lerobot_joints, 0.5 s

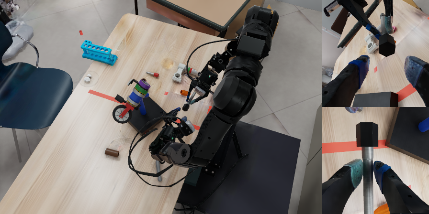R joints 2 51 -59 109 -2 11 -20, 171 -34 104, 34 59 -73, 93 -13 33, 12. L joints -20 -34 62 53 34 7 -72, 180 35 112, -7 -99 -15, -62 16 -76, 40. Camera -20 739 1240, 21 -52 -83, -93 -38 0
{"right_j1.pos": 1.5, "right_j2.pos": 50.9, "right_j3.pos": -59.1, "right_j4.pos": 109.4, "right_j5.pos": -2.3, "right_j6.pos": 11.3, "right_j7.pos": -20.1, "right_grip.pos": 13, "left_j1.pos": -20.1, "left_j2.pos": -34.4, "left_j3.pos": 62.4, "left_j4.pos": 53.4, "left_j5.pos": 34.4, "left_j6.pos": 7.3, "left_j7.pos": -72.1, "left_grip.pos": 44}

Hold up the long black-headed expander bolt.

{"right_j1.pos": 1.5, "right_j2.pos": 50.9, "right_j3.pos": -59.1, "right_j4.pos": 109.4, "right_j5.pos": -2.3, "right_j6.pos": 11.3, "right_j7.pos": -20.1, "right_grip.pos": 0, "left_j1.pos": -20.2, "left_j2.pos": -31.0, "left_j3.pos": 62.9, "left_j4.pos": 52.6, "left_j5.pos": 35.5, "left_j6.pos": 7.4, "left_j7.pos": -70.1, "left_grip.pos": 44}
